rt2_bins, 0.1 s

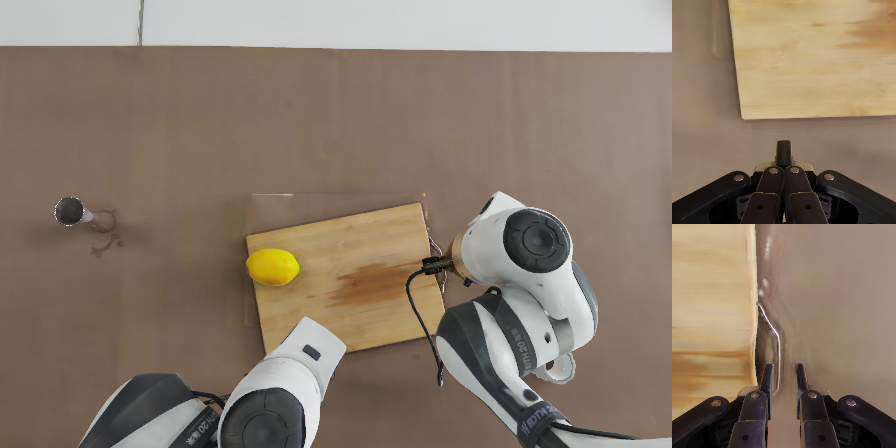R 511 -205 38, -1 1 -100, 20 -98 -1, 19. L 343 65 120, -1 0 -100, 16 -99 0, 0. Camera 462 12 856, 14 -2 -99, 0 -100 2

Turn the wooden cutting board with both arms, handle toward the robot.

0 128 128 128 128 128 128 198 124 122 123 128 128 129 255
